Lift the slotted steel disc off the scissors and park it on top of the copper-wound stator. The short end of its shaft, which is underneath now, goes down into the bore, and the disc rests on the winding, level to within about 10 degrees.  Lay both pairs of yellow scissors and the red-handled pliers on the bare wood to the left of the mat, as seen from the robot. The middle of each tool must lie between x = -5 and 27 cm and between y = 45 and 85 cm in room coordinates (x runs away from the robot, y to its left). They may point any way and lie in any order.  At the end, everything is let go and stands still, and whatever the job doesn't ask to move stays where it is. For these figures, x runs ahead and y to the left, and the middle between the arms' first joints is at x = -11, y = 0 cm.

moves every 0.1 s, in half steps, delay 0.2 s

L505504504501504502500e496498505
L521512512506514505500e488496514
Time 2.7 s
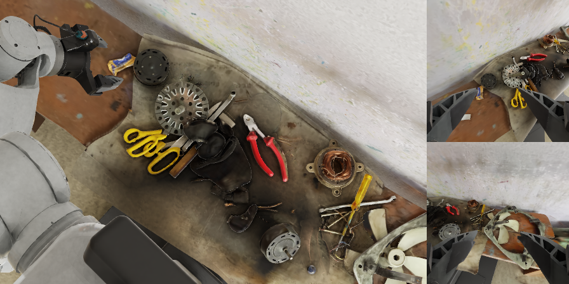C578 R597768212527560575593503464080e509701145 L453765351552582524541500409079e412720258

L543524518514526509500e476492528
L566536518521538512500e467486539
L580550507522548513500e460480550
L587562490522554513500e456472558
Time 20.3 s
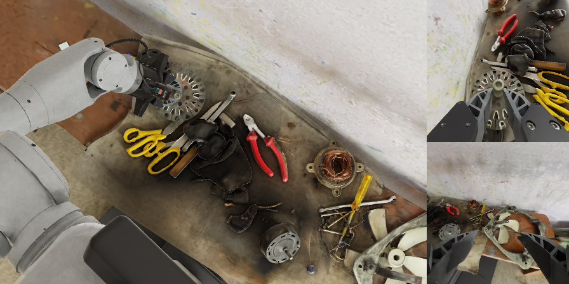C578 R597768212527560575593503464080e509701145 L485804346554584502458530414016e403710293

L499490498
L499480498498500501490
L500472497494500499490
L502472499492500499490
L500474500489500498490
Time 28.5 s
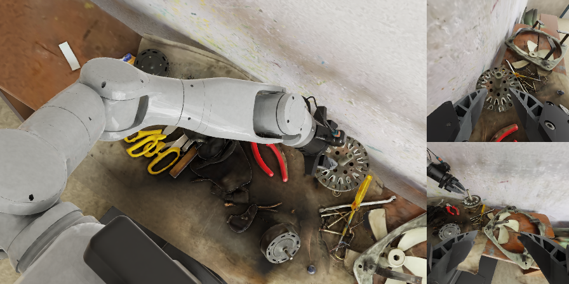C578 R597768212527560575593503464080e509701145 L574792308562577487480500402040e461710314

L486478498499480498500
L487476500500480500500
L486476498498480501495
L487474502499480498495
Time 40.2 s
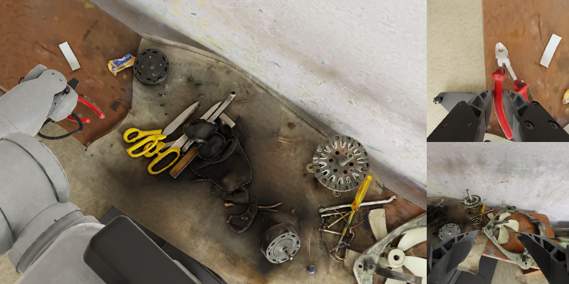C578 R597768212527560575593503464080e509701145 L410823341481597515560500580014e396709277

L506528501
L504522499
L503516498
L502508499500500500521
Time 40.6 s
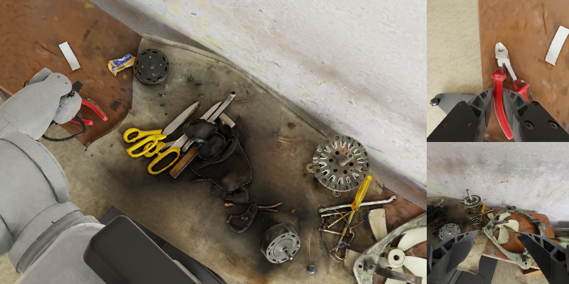C578 R597768212527560575593503464080e509701145 L410828342481597515560500580014e399711278

L500504497500500500521
L502502496500500500516
L502502496
L502502496
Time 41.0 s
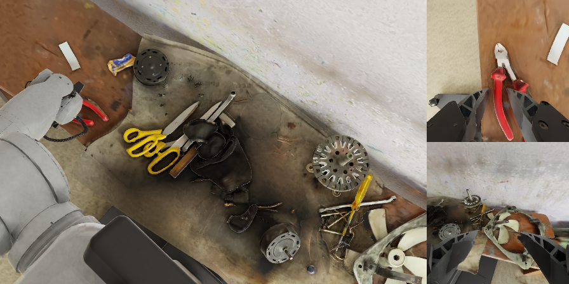C578 R597768212527560575593503464080e509701145 L411829342481597515560499580033e400712278

L502502496
L502502496
L502490496
L502478496
L504472499500506500500
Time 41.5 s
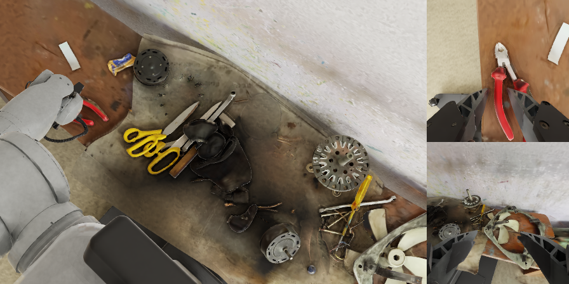C578 R597768212527560575593503464080e509701145 L411829341481597515560500580034e399712278

L504470502500508500500
L508472501500514500500
L511474502500518500500
L513474498500522500500
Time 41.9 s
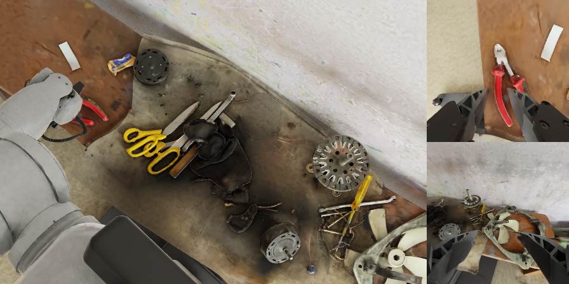C578 R597768212527560575593503464080e509701145 L412823341482597516565500576034e396709277

L515476496500524500500
L515476496500522500500
L516476498500522500500
L514476499500524500500
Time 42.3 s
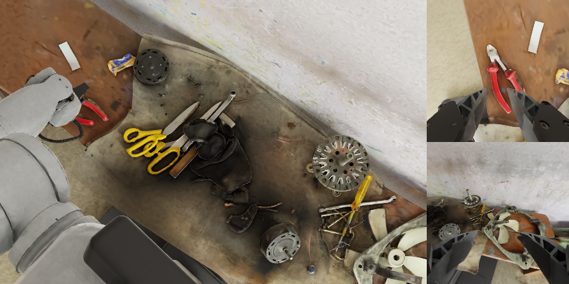C578 R597768212527560575593503464080e509701145 L416819340485597518576500565034e392705277

L516476498500524500500
L509486498500514500500
L502496499
hold
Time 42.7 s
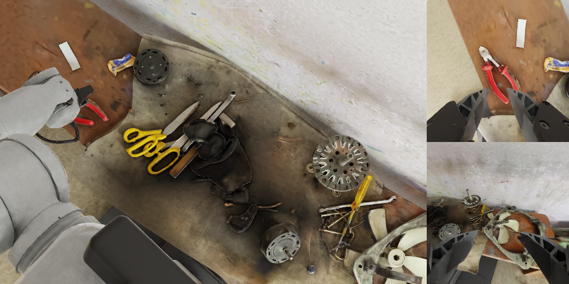C578 R597768212527560575593503464080e509701145 L418815340487597520584500554034e389702278

hold
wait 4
L510500503501504502500e502502503
L535506507504518499500e507508510
L571514512509536498500e514512519
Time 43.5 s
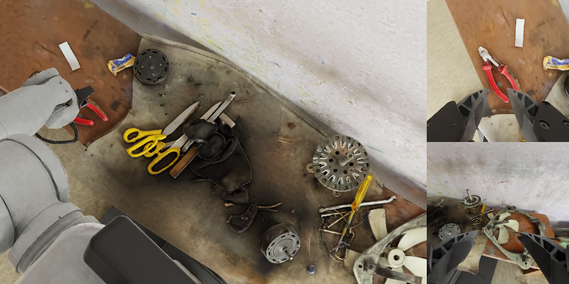C578 R597768212527560575593503464080e509701145 L418815340487597521585500553034e389702279

L601518512510554497500e520518527
L625520507510566497500e527520532
L639518496512574499500e530520540
L645516484513580498500e531518542
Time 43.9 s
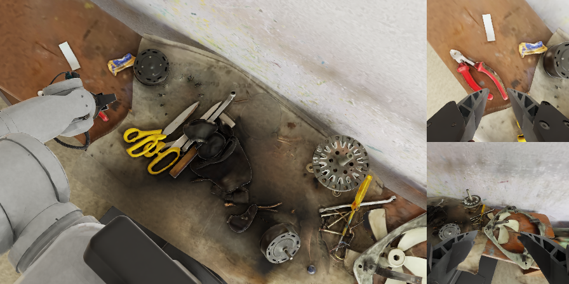C578 R597768212527560575593503464080e509701145 L437818343498595531598496519034e393704283

L642514469510582497500e531514542
L625512457510578500500e530510540
L604508455510572500500e527508537
L578508454507562502500e522504533
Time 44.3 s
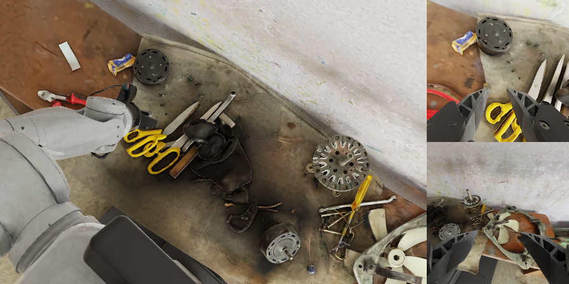C578 R597768212527560575593503464080e509701145 L465820337519592535592496460034e398707291

L553508463505546504500e519502526
L532504479504526502500e512502516
L511502494501510502500e505500506
hold
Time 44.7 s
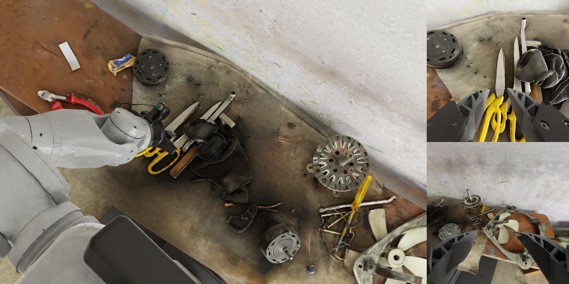C578 R597768212527560575593503464080e509701145 L478821329529591530573500432034e402708296

L499500506
L499500506
L501500504
hold
hold
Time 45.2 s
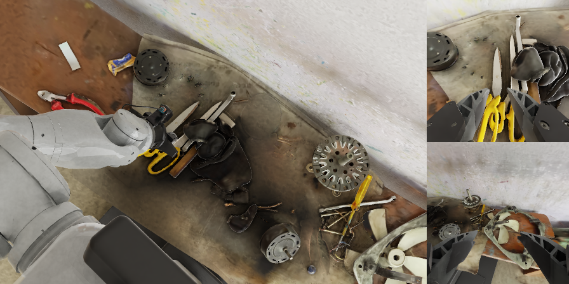C578 R597768212527560575593503464080e509701145 L478822329529591530572500431034e402708296

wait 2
L501510502
L502520503
L504524499
L504524499
